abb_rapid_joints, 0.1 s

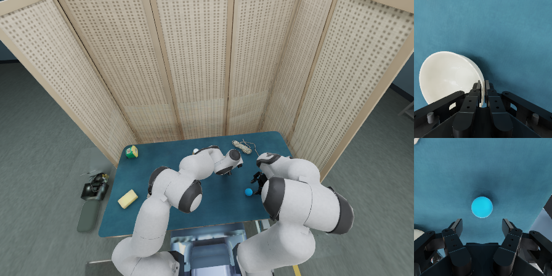R joints 9 0 -35 -152 35 132 -9, 350 -339 97, -1 48 -88, -100 0 1, 66. L joints -35 39 -7 -103 33 147 -36, 531 -181 46, 27 7 -96, -93 -25 -27, 5. Camera -50 -19 1123, 64 -4 -77, -10 -100 -3
T_ROB_R: MoveAbsJ [8.7,-0.1,-34.8,-152.0,35.1,132.4,-9.5], vmax, fine, tool0;
T_ROB_R: g_MoveTo 65.6;
T_ROB_L: MoveAbsJ [-34.7,38.5,-7.0,-103.2,32.7,146.7,-36.4], vmax, fine, tool0;
T_ROB_L: g_MoveTo 5.3;

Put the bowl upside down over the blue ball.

T_ROB_R: MoveAbsJ [6.5,-3.1,-37.3,-149.1,37.3,120.6,-11.3], vmax, fine, tool0;
T_ROB_L: MoveAbsJ [-33.6,35.5,-8.4,-103.9,31.1,144.5,-34.4], vmax, fine, tool0;
T_ROB_L: g_MoveTo 0.2;
